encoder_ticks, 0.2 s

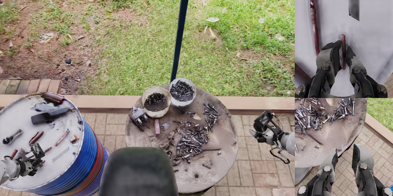R joints 98 -38 -126 -91 -1 -50 -6, 399 -492 192, 54 45 -71, 64 -77 0, 27. L joints 26 18 1 -100 42 -42 -10, 259 522 13, 29 -25 -93, -76 -64 -7, 6. Camera 64 -34 1136, 46 2 -89, 2 -100 -1
3161,1614,610,1014,2039,1474,1981,27,2343,2252,2059,905,2528,1570,1936,6

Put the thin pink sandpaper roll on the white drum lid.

3161,1614,610,1014,2039,1474,1981,28,2344,2246,2063,909,2529,1573,1938,2
